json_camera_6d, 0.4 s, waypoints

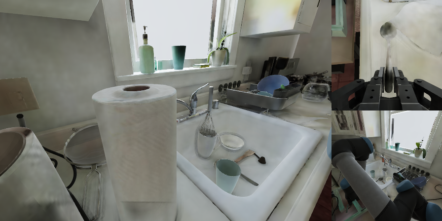R 873 -14 672, -49 87 5, -48 -32 82, 12. Camera 521, -2 -93 -38
{"arm": {"position": [0.873, -0.014, 0.672], "rotation": [-0.726, -0.376, -0.575, -0.483, -0.315, 0.817], "gripper": 0.012}}

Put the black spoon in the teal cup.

{"arm": {"position": [0.876, -0.026, 0.668], "rotation": [-0.728, -0.373, -0.576, -0.484, -0.316, 0.816], "gripper": 0.000}}
